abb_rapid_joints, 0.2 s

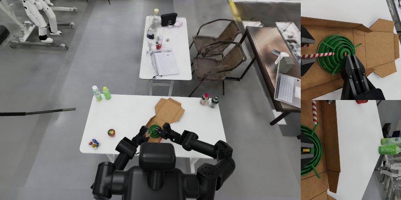R joints -47 -44 90 -94 -55 3 -4, 461 -27 73, 52 70 -50, 80 -59 0, 11. L joints 6 14 -25 -129 1 73 -12, 390 58 90, 55 -40 -73, -58 -81 0, 26. Camera -103 28 1376, 55 1 -84, 3 -100 1
T_ROB_R: MoveAbsJ [-47.1,-44.1,90.1,-93.8,-55.4,2.6,-3.9], vmax, fine, tool0;
T_ROB_R: g_MoveTo 10.8;
T_ROB_L: MoveAbsJ [6.2,14.5,-24.6,-129.4,1.0,73.0,-11.8], vmax, fine, tool0;
T_ROB_L: g_MoveTo 25.6;

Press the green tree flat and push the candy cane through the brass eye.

T_ROB_R: MoveAbsJ [-46.5,-43.4,90.3,-92.4,-55.1,2.0,-3.5], vmax, fine, tool0;
T_ROB_R: g_MoveTo 10.5;
T_ROB_L: MoveAbsJ [4.2,14.1,-25.3,-127.3,1.3,73.8,-11.7], vmax, fine, tool0;
T_ROB_L: g_MoveTo 15.2;
